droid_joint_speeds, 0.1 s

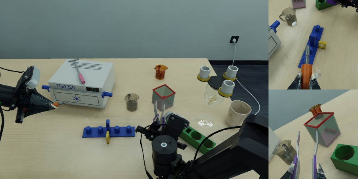R joints 49 113 42 64 53 33, 385 -62 101, 99 -6 -12, -11 -89 -45, 26. L joints 19 105 95 -81 57 95, 371 284 196, 25 -80 -55, -95 -30 0, 13. Camera -34 30 605, 76 0 -65, -1 -100 0

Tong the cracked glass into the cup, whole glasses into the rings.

[-0.05, 0.32, 0.32, -0.15, -0.17, -0.93, 0.73, 0.00, 0.00, 0.00, 0.00, 0.00, 0.00, 1.00]
